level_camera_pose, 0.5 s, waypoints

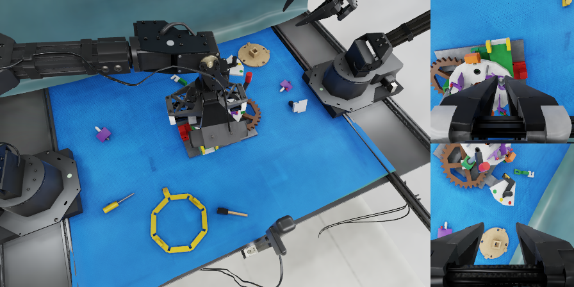R 190 349 516, -59 81 -6, -72 -49 50, 39. L -9 457 284, -1 100 1, -97 0 -24, 7. Camera 646, 2 89 46, 100 -2 0
R547587379441581494428451550039 L498614321499600501403500476007

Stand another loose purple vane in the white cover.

R547587379441581494428451550040 L494609339509582444403495478000
